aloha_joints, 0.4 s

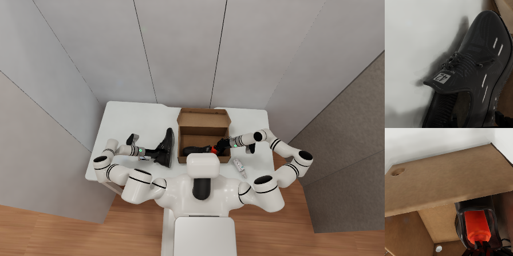R joints 39 72 45 89 -80 47 127, 333 -92 144, 11 60 -79, -98 18 0, 6. L joints -20 -79 -41 -40 -151 67 212, 294 230 77, 18 -76 -63, 26 -58 77, 61. Camera -172 40 1329, 47 1 -88, 5 -100 2
[-0.353, -1.377, -0.712, -0.695, -2.635, 1.165, 3.697, 0.98, 0.683, 1.260, 0.782, 1.552, -1.392, 0.813, 2.211, 0.10]

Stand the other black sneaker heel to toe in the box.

[-0.351, -1.364, -0.709, -0.721, -2.638, 1.161, 3.682, 0.00, 0.674, 1.256, 0.785, 1.557, -1.390, 0.808, 2.213, 1.00]
